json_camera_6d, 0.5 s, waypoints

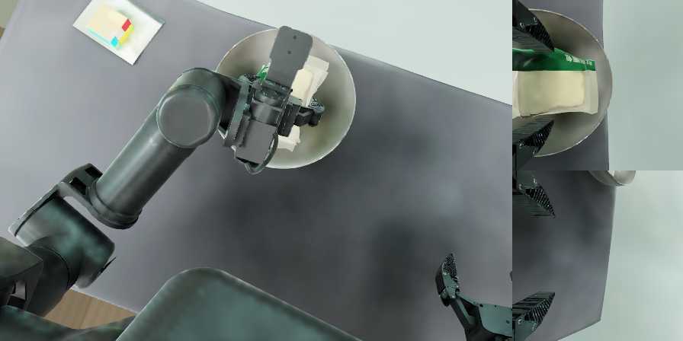R 389 152 749, 16 -68 72, 98 19 -4, 105. L 52 -141 786, 21 -35 91, 92 38 -6, 96. Camera 947, 0 -16 -99
{"right": {"position": [0.389, 0.152, 0.749], "rotation": [0.103, -0.714, -0.692, 0.982, 0.185, -0.044], "gripper": 0.105}, "left": {"position": [0.052, -0.141, 0.786], "rotation": [0.321, -0.857, -0.403, 0.924, 0.376, -0.064], "gripper": 0.096}}

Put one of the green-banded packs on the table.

{"right": {"position": [0.389, 0.152, 0.749], "rotation": [0.104, -0.714, -0.693, 0.982, 0.184, -0.043], "gripper": 0.105}, "left": {"position": [0.055, -0.150, 0.811], "rotation": [0.329, -0.853, -0.404, 0.923, 0.382, -0.054], "gripper": 0.087}}
